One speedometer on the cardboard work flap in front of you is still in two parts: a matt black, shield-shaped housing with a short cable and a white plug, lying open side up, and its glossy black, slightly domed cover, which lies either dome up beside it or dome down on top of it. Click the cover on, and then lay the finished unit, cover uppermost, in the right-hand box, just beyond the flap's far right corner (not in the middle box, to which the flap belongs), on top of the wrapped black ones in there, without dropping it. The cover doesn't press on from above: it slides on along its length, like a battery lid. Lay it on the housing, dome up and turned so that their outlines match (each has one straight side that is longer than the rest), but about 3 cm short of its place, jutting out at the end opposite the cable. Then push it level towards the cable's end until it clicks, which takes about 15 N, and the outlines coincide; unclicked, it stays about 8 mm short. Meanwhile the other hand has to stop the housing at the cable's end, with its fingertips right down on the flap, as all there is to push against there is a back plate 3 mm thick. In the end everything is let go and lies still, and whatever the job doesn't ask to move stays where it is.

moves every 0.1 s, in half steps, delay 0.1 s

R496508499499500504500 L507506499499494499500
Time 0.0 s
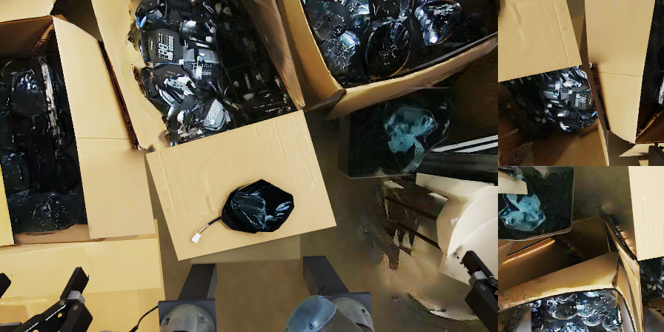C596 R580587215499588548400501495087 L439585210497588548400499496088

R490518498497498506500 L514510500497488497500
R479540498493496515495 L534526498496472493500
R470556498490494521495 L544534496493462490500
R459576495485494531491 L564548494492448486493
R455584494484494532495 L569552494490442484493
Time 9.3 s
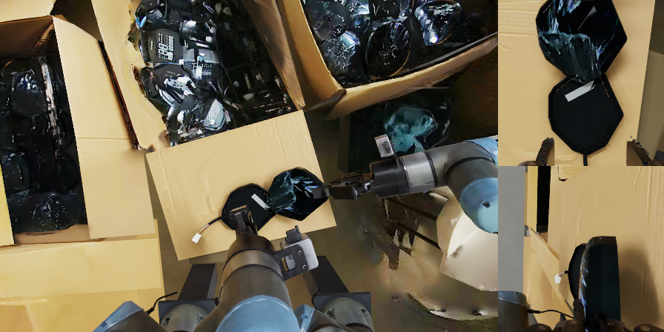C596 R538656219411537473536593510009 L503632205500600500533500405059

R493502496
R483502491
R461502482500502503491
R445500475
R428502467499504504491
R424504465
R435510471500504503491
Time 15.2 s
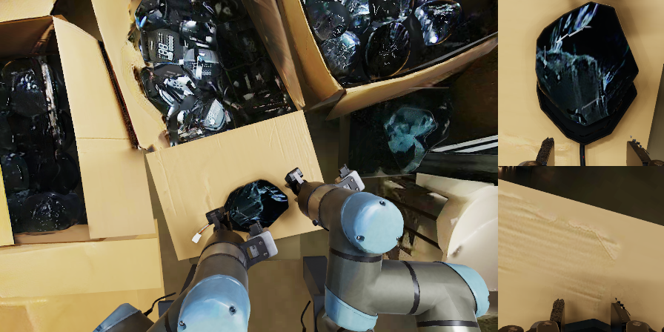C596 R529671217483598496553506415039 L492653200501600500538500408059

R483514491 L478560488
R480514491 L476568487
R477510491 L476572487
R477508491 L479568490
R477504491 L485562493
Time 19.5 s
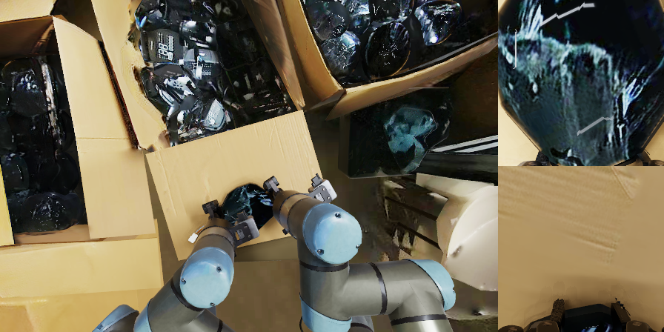C596 R517674212483598496553506415039 L486679197500600500538500408059

R489500497 L499498499
R489500497 L499498499
R490500496 L500498500
R492498497 L503500500
R492498497
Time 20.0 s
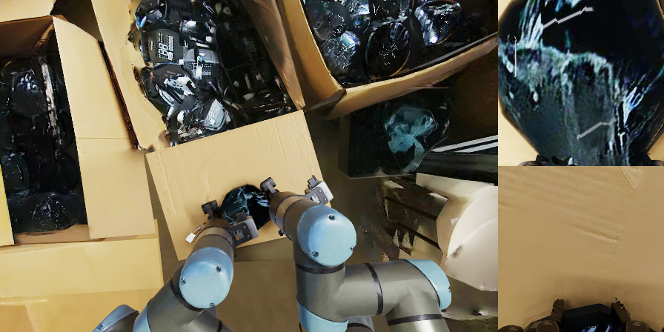C596 R516674211483599496553506415039 L485679197500600500538500408059

R492498497 L504500501
R492498497 L504500501
R493498496 L504500501
R494498494 L506498500
R496498493 L506498500
R496500493 L506496500
R497500491 L504496501
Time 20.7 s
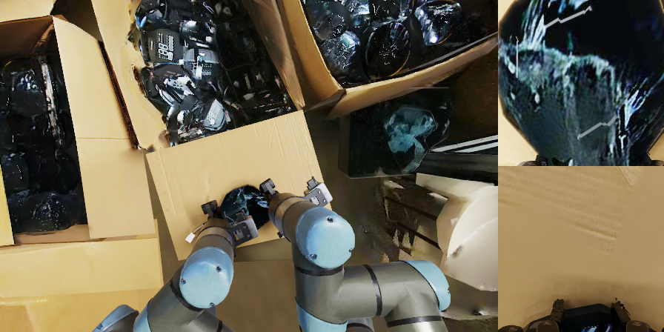C596 R516674211483599496553506415039 L485679197500600500538500408060

R497500491 L504496501
R497498491 L504496501
R496498493 L504498501
R497500491 L504498501
R497500491 L504498501
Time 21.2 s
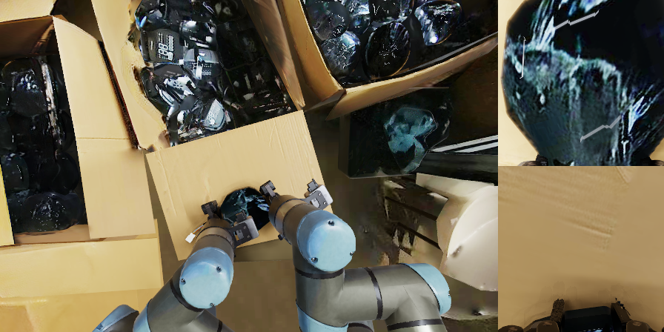C596 R516674209483599496553506415039 L485679197500600500538500408059

R497500491 L504498501
R496500493 L504500501
R496500493 L504500501
R496500496 L504500501
R494500497 L504498501
R494500497 L504498501
R494502497 L504498501
R494502497 L504498501
R494500497 L504498501
R494500497 L504498501
R494500497 L504498501
R494500497 L504498501
R494500497 L504498501
R494500497 L504498501
R494500497 L504498501
R494500497 L504498501
R493500496 L504498501
R493498496 L504496501
R494496497 L504494501
R496486499 L506486503
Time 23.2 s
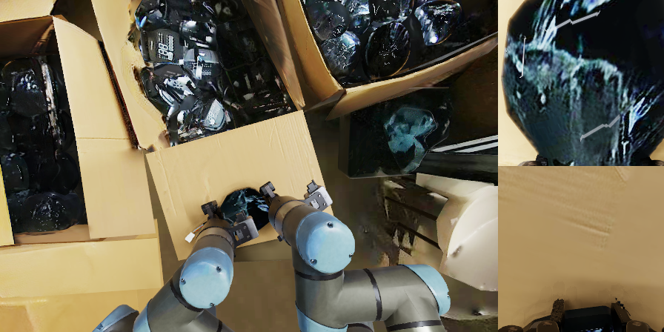C596 R515674209483599496553506415039 L485679197500600499538500408059

R497478500 L508478506
R503464506 L513462513501502499500
R504456510499502501500 L515452516
R514444520 L524440530501504499500
R519440529499504501500 L531436537
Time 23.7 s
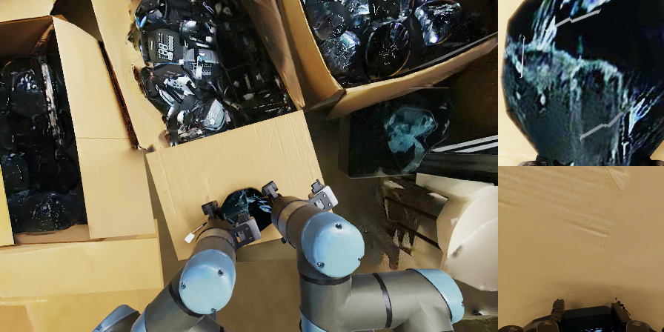C596 R517667210483599496552505415039 L486673199499600499537500407059

R532436544 L542434551501504499500
R538438550501504501500 L549438559503504497500
R546440561 L558440572503506497500
R550444566503504500500 L561444574
R556450574 L565448581503504500500
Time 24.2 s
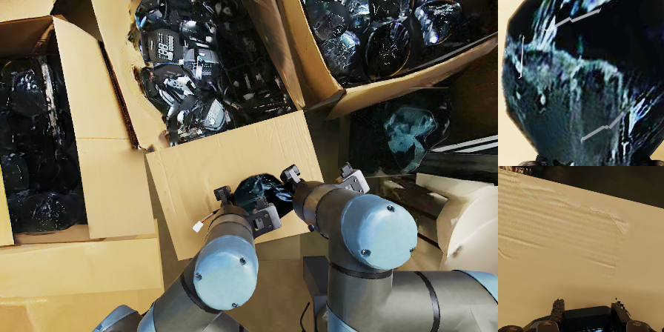C596 R527652224483599497550506413039 L497658213500600500534500406059

R557458576501502501500 L570454583
R561468580501502501500 L572466589504504499500
R564476583 L575474592503504497500
R567486589503502500500 L579486596504504496500
R569492591 L584492600
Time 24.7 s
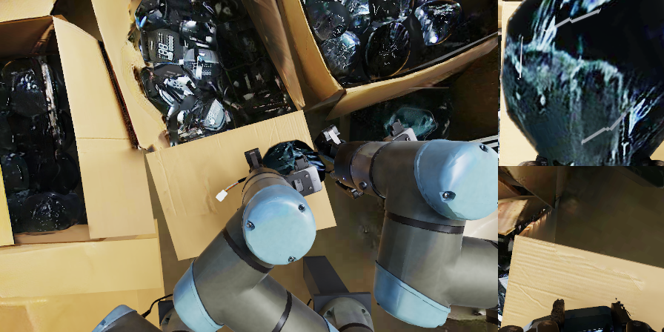C596 R543645243484599500548508413039 L512651233500600502532502405059

R571498593503502500500 L585498602506502497500
R571500596503502500500 L583498603506502497500
R569502594 L582498602506502497500
R571502596503502500500 L585498602
R571500593 L585498602504502499500
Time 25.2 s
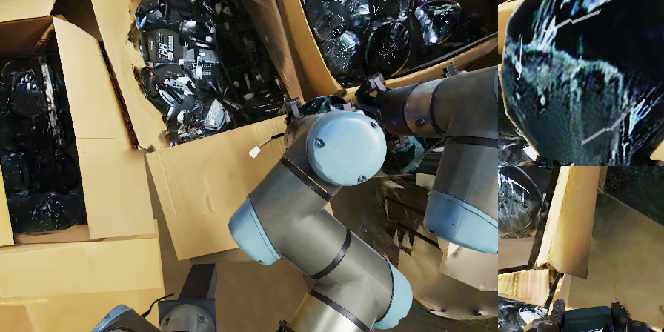C596 R560644265485599503547510412039 L530651256501600505531505405060

R571502593503502500500 L585498602504504499500
R569500594 L585498602506504497500
R569502594503500500500 L585498602
R569502594503500500500 L585498602504502496500
R569502594 L585498602
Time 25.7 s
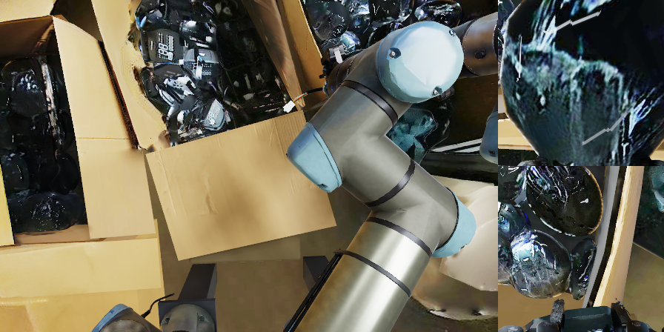C596 R578644287486599507545512412039 L547651279502600508529507405060

R568504593501502501500 L585498602506502497500
R568504593 L585498602
R562510587501502501500 L579504596504502499500
R560514584 L578508592504502499500
R547528569501500501500 L565522576
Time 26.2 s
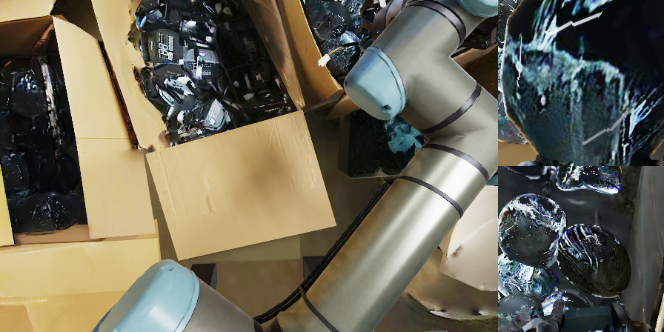C596 R594644307487599509544514411039 L563652299502599510528509405059

R540538559 L557530564
R524556539 L542550543500502497500
R514566528496500501500 L532556533
R501576513492500500500 L520568514497502497500
R498578507492500500500 L517568512496500496500
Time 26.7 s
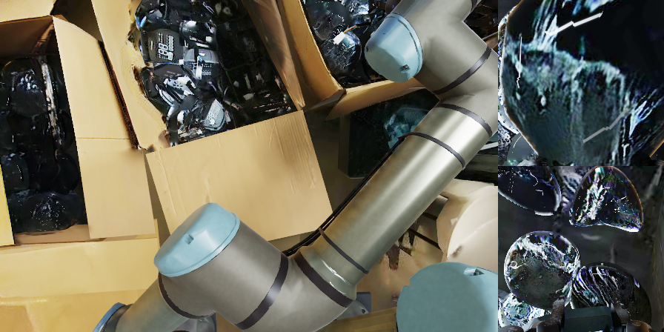C596 R603654318487599509544514411039 L572663311503599510528509404059

R493576501492500500500 L510568504493500496500
R490572501492500500500 L508564503494500497500
R490564498492500500500 L507554502496502499500
R490558498492498500500 L507548502497500497500
R489544497 L507538502
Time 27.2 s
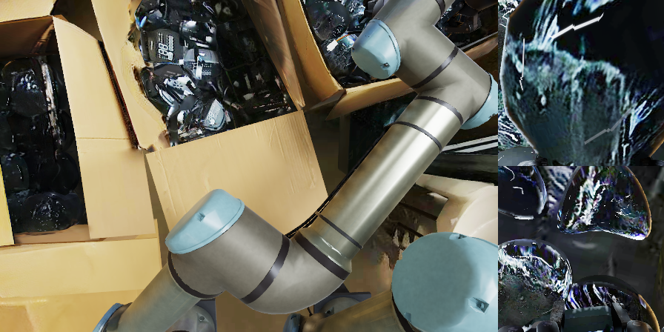C596 R604669319488599504543509410039 L573678311504600505527504404059

R489538497 L507530502497500497500
R489526497 L507518502
R489522497 L506512500
R489512497 L506502500
R490508498 L507498502
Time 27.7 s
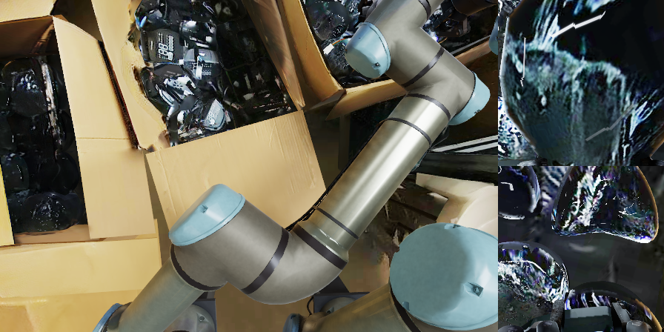C596 R604675319488599502544507410039 L573684311505600503527501404059

R490504498 L507494502
R490504498 L507494502
R489506497 L507496502
R489506497 L507496502
R489506497 L507496502
R489506497 L506496500
R489506497 L506496500
